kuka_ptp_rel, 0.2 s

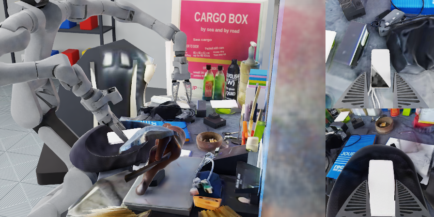R joints -85 -78 8 -131 100 -55 -17, 426 -192 101, 41 40 -82, 48 -86 -17, 71. L joints -12 68 104 -76 -33 22 -57, 544 393 35, 12 -27 -95, -90 -43 1, 71. Camera 976 -1603 836, -24 89 -38, 97 26 0

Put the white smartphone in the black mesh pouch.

R: PTP_REL {A1 0.40, A2 2.74, A3 -0.80, A4 0.13, A5 -2.88, A6 -1.52, A7 0.40}
R: GRIP(65.2)
L: PTP_REL {A1 0.18, A2 -0.22, A3 0.10, A4 0.34, A5 -0.11, A6 -0.22, A7 0.17}
L: GRIP(71.1)
